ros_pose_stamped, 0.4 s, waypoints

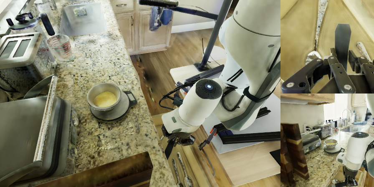R 301 124 -82, 12 -5 -99, -73 67 -12, 27. Camera 509 365 556, -17 -64 -75, -97 25 0
pose: {position: {x: 0.3014, y: 0.1237, z: -0.0816}, orientation: {x: -0.401, y: 0.914, z: -0.046, w: 0.044}}
gripper: {position: 0.0270}

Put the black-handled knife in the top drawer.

pose: {position: {x: 0.3110, y: 0.1216, z: -0.1058}, orientation: {x: -0.296, y: 0.952, z: -0.052, w: 0.056}}
gripper: {position: 0.0000}
